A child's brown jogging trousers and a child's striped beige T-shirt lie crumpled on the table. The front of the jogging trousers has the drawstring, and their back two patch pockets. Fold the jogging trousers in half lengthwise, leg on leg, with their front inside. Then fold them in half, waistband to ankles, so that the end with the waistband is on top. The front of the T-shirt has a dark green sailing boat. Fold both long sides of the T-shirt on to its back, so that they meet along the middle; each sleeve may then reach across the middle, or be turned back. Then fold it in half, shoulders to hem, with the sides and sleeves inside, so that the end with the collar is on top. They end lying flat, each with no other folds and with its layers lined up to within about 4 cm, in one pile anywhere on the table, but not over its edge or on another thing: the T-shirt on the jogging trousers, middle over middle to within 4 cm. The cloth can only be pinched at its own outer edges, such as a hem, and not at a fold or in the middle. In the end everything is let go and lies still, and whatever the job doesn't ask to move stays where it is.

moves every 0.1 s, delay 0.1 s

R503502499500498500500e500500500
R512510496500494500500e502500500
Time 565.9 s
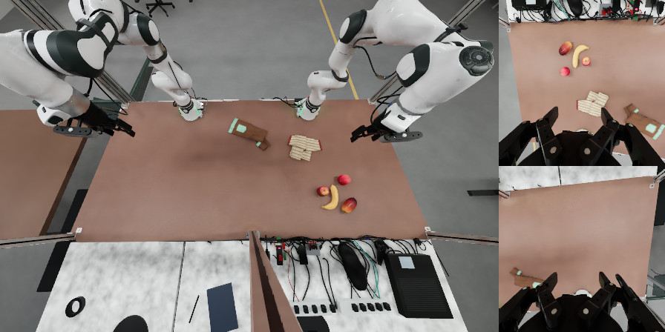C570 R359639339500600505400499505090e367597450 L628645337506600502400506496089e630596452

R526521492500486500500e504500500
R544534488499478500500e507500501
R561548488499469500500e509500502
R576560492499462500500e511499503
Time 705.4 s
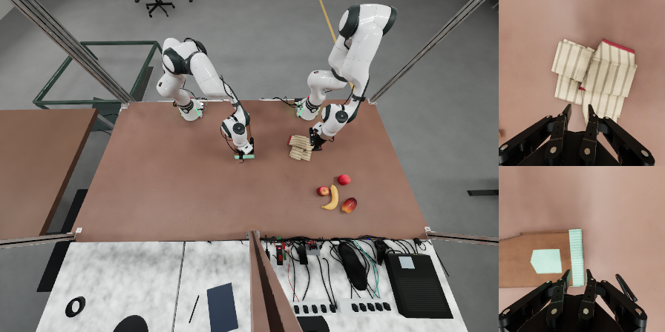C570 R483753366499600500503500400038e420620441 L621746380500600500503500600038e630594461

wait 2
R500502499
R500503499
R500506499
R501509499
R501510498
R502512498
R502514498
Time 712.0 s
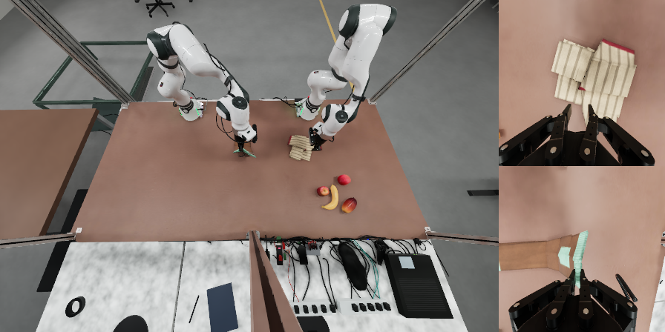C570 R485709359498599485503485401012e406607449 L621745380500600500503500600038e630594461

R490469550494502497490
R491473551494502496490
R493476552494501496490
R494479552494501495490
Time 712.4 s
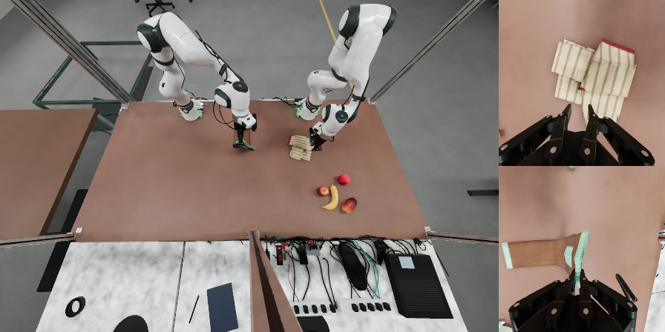C570 R484704372496598481503481402012e397601455 L621745380500600500503500600038e630594461

R495482553493501495490
R495485553493501495490
R495488553493500495490
R495491552493500495490
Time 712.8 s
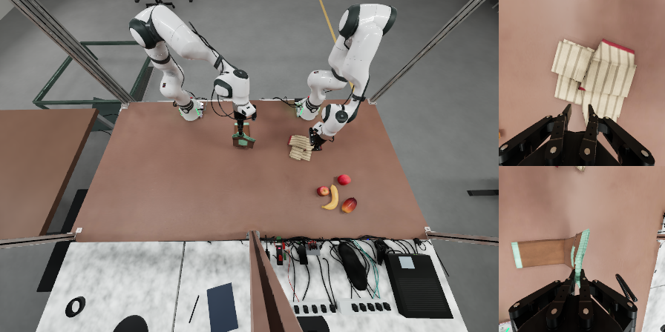C570 R484703386496597476503476403012e389598458 L621745380500600500503500600038e630594461

R495493551493500494490
R495496549493500494490
R496498548493500494490
R496502547493500494490
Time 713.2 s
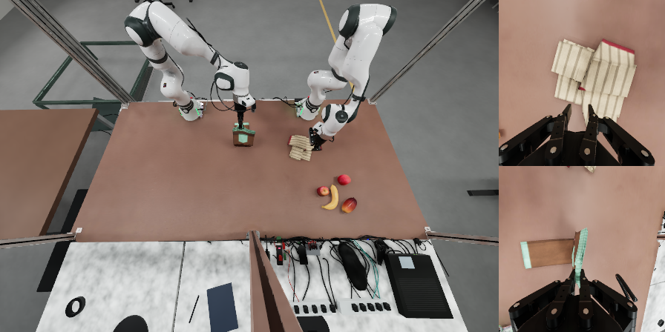C570 R483705401496596471503471404012e383596461 L621745380500600500503500600038e630594461

R496504546493500494490
R497507544493500494490
R497509543493500495490
R497511540493500494490
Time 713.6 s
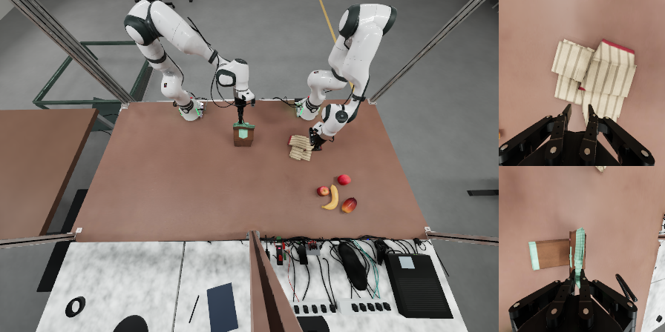C570 R483711414496594466503466406012e381595463 L621745380500600500503500600038e630594461

R498513538493500494490
R499517535493500494490
R500520534493500495490
R502524531493500495490
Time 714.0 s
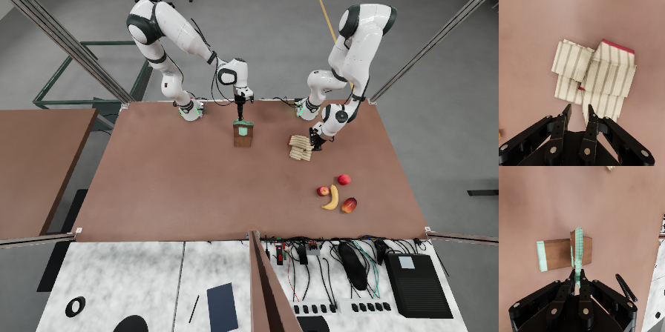C570 R481719425497592461503461408012e383595465 L621745380500600500503500600038e630594461

R504528530494500495490
R506532527494500495490
R506534526494500495490
R507534523495500496490
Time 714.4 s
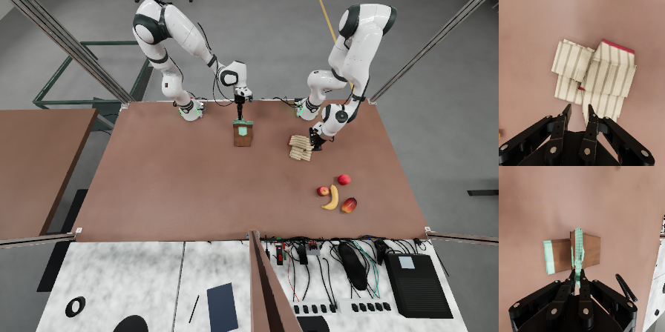C570 R480729434497590456503456410012e388596467 L621745380500600500503500600038e630594461

R507530521496500496490
R507521516497500496490
R508516513497500495490
R510511511497499494490
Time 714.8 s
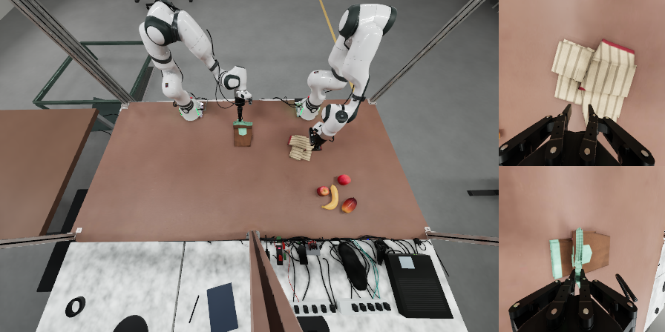C570 R479740439496588453503453412012e396599468 L621745380500600500503500600038e630594461

R510509511498499494490
R510507510499500495490
R509506509499500496490
R508507509499500496490
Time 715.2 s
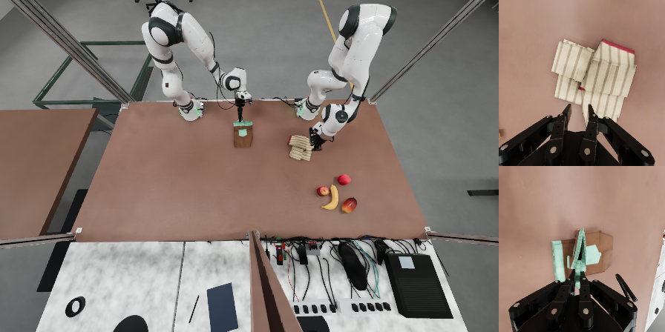C570 R480743441497587451503451413012e399600469 L621745380500600500503500600038e630594461

R508509510499500496490
R507511511499500496490
R507513513500500496490
R507515514500500496490
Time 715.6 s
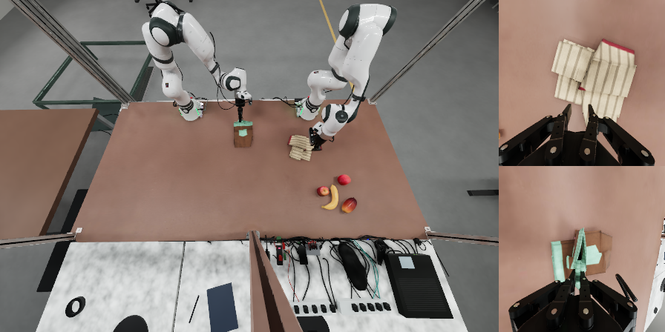C570 R480743440498586450503450414012e399600469 L621745380500600500503500600038e630594461

R507515514501500497490
R507514514501500497490
R507514514502500497490
R506514515502500497490
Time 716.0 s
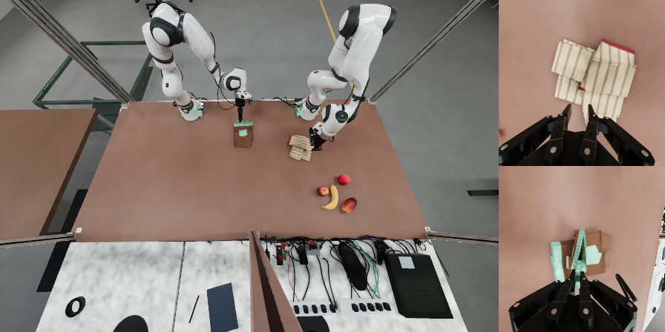C570 R480743440498586449503449414012e400600469 L621745380500600500503500600038e630594461

R506514515502500497490
R506514515502500497490
R506514515502500497490
R506514515502500497490
R506513515500500496490
R506511515498500496490
R506508516493500495490
R507506517490499495490
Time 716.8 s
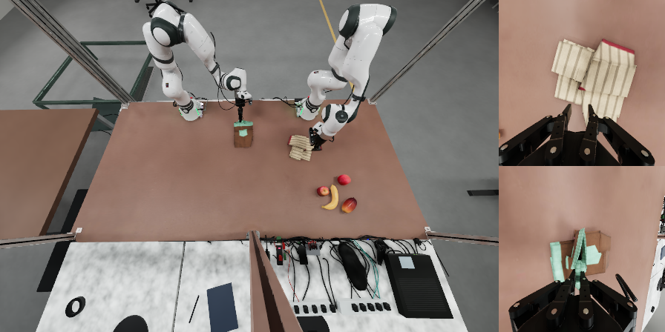C570 R480743440498585447502447415012e401601470 L621745380500600500503500600038e630594461

R508504519484499494490
R509502519481499494490
R510502518480500495490
R511502516482500495490
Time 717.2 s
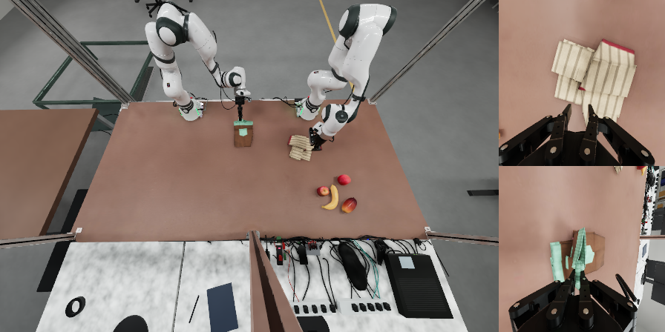C570 R480743443501575434502434425012e404602474 L621745380500600500503500600038e630594461

R511502512486500495490
R511502508490499495490
R511501505494499495490
R511501504498499495490
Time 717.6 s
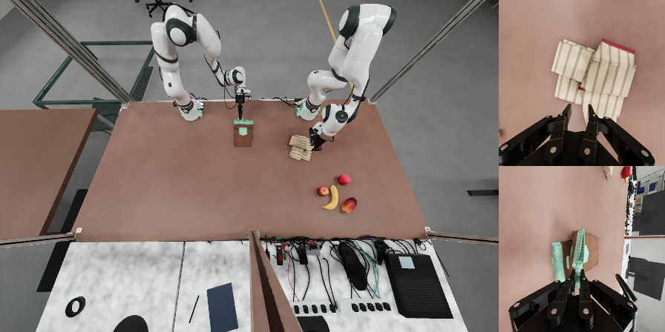C570 R480744446500564423502423436012e409606479 L621745380500600500503500600038e630594461

R511501504500499495490
R510501504500499495490
R510501504501499495490
R510501504501499495490
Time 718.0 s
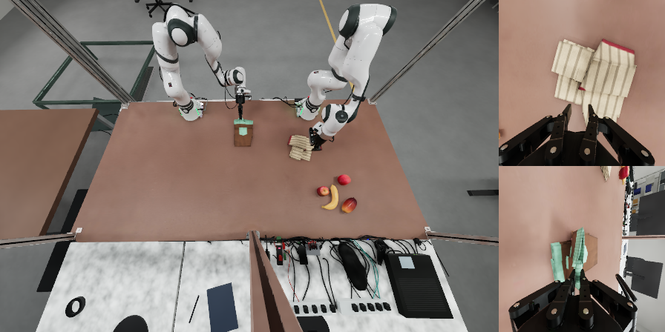C570 R480744446500562422501422438012e410606480 L621745380500600500503500600038e630594461

R509501504501499496490
R509501504501499496490
R508501504501499497490
R507501502501499497490
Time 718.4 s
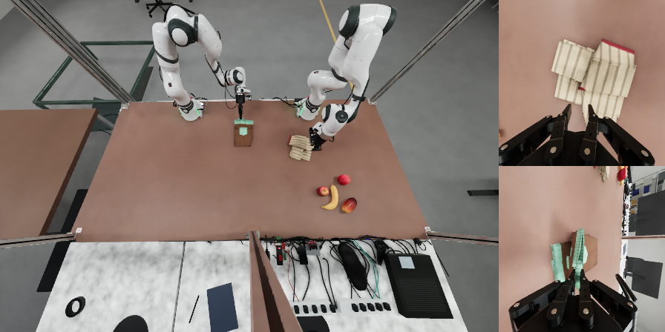C570 R481744447502562421500421438012e410606480 L621745380500600500503500600038e630594461

R506501501
R505501500
R504501501
R503501501
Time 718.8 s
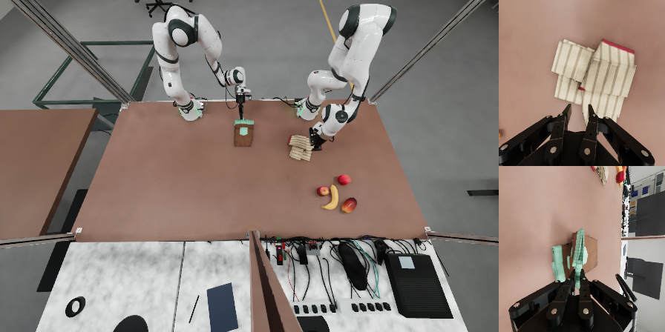C570 R482744447503562421499421438012e410606480 L621745380500600500503500600038e630594461

R502501501
R502501501
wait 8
L499502500500500500490
L499503501500500500490
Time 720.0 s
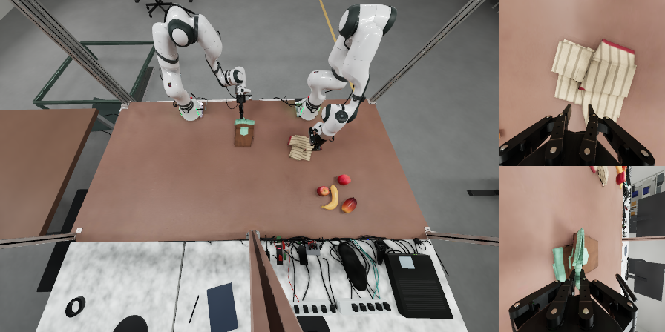C570 R483744447504562422499422437012e410606480 L621745380500600500503500600038e630594461

L499506501500499501491
L498509502
R498498499 L498510502500499502500
R498496499 L498513502
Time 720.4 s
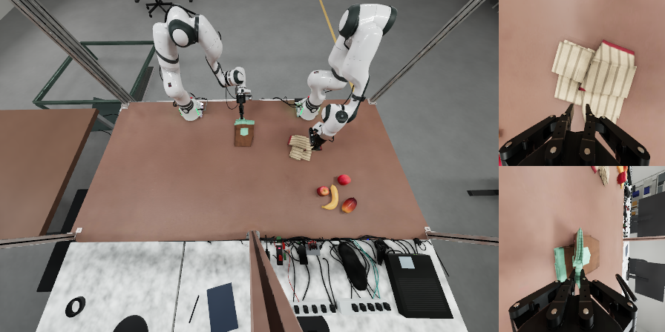C570 R483745447504563422499422437012e411607480 L621746380499600501502499600028e630594461

R499495499 L498514502499499502500
R499495499 L499514503499499502500
R499495499 L499515504500499502500
R498495499 L499515505500499502500
